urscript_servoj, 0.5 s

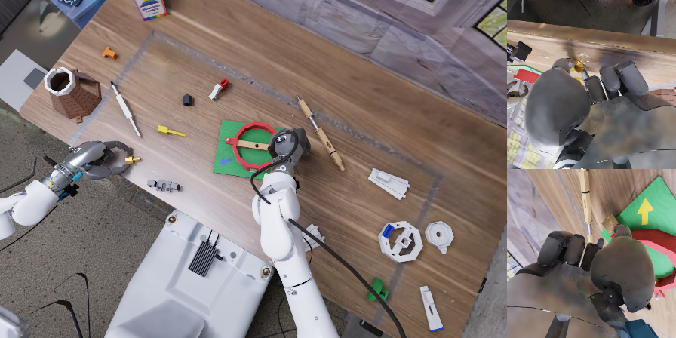R joints -31 -39 -49 -110 -75 -10 45, 595 -105 83, 27 -32 -91, -94 -31 -17, 34, tips -38 -145 237, -36 -187 239, -13 -152 139, 9 -147 136, 26 -157 126. L joints 111 60 -5 -111 3 -2 26, 351 318 15, 35 -54 -76, 84 54 0, 22, tips -34 143 236, -34 174 236, -12 143 142, 9 141 144, 23 151 131. Camera 318 -134 956, 20 11 -97, 48 -88 0
servoj([-0.5371, -0.6808, -0.8486, -1.9138, -1.3126, -0.1710, 0.7925]) # right
rq_move(163) # right
set_thumb([-0.038, -0.145, 0.237]) # right
set_index([-0.036, -0.187, 0.239]) # right
set_middle([-0.013, -0.152, 0.139]) # right
set_ring([0.009, -0.147, 0.136]) # right
set_little([0.026, -0.157, 0.126]) # right
servoj([1.9363, 1.0404, -0.0796, -1.9397, 0.0569, -0.0378, 0.4595]) # left
rq_move(196) # left
set_thumb([-0.034, 0.143, 0.236]) # left
set_index([-0.034, 0.174, 0.236]) # left
set_middle([-0.012, 0.143, 0.142]) # left
set_ring([0.009, 0.141, 0.144]) # left
set_little([0.023, 0.151, 0.131]) # left

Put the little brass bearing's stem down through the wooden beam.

servoj([-0.6611, -0.7072, -0.7722, -1.9665, -1.2582, -0.2858, 0.6494]) # right
rq_move(156) # right
servoj([2.0274, 1.0965, -0.1910, -2.0764, 0.0903, 0.0713, 0.4420]) # left
rq_move(255) # left
